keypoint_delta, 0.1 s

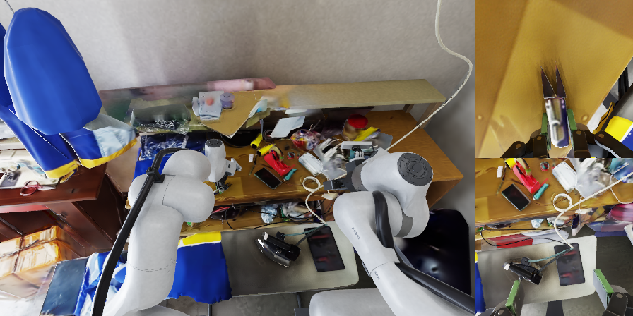R 333 673 473, -3 87 49, 100 -1 8, 87. L -106 1066 732, 0 100 -1, 60 -1 -80, 25. Camera 1079, -1 75 67, 100 1 0

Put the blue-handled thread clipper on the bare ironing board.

L501483499485501520515501481
